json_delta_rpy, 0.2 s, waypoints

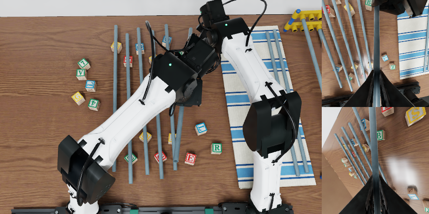R 472 -57 151, 19 43 -88, -32 -82 -47, 12. L 313 -32 219, 22 -13 -97, -11 -99 11, 12. Camera 17 31 925, 35 0 -94, -1 -100 0

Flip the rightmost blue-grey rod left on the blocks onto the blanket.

{"right": {"position": {"x": 7.8, "y": -3.4, "z": -5.9}, "rotation": {"roll": 0.8, "pitch": 1.4, "yaw": -1.9}, "grip": 0.00}, "left": {"position": {"x": 7.5, "y": -2.7, "z": -4.5}, "rotation": {"roll": -0.2, "pitch": 1.0, "yaw": -1.5}, "grip": 0.00}}
